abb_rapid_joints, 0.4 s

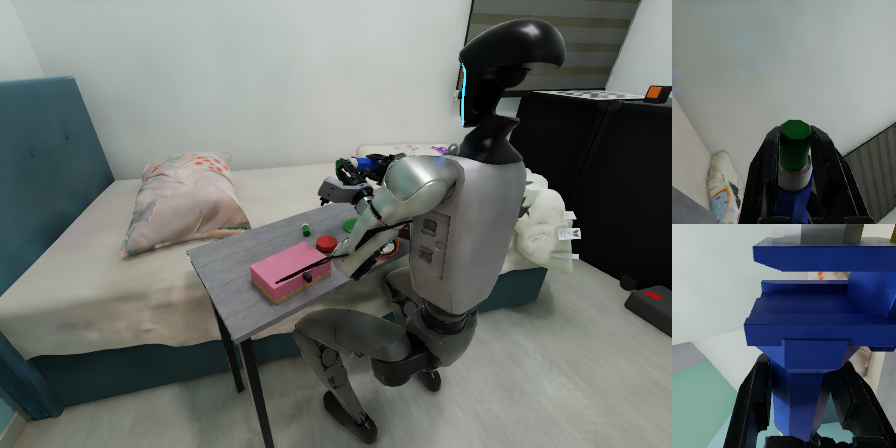R joints -36 -22 52 -33 78 -65 -60, 333 -54 299, 100 7 -3, -5 22 -97, 40. L joints -28 19 -64 -13 -83 -71 8, 318 54 322, 89 -9 44, -45 -22 87, 23. Camera -272 501 563, 70 -51 -49, -59 -81 0
T_ROB_R: MoveAbsJ [-35.7,-22.1,52.1,-33.1,77.9,-65.1,-60.2], vmax, fine, tool0;
T_ROB_R: g_MoveTo 40.0;
T_ROB_L: MoveAbsJ [-28.5,19.3,-63.8,-13.1,-82.5,-70.8,7.6], vmax, fine, tool0;
T_ROB_L: g_MoveTo 22.9;

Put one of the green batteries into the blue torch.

T_ROB_R: g_MoveTo 0.0;
T_ROB_L: MoveAbsJ [-28.6,17.7,-63.2,-11.5,-81.4,-70.3,7.7], vmax, fine, tool0;
T_ROB_L: g_MoveTo 0.0;
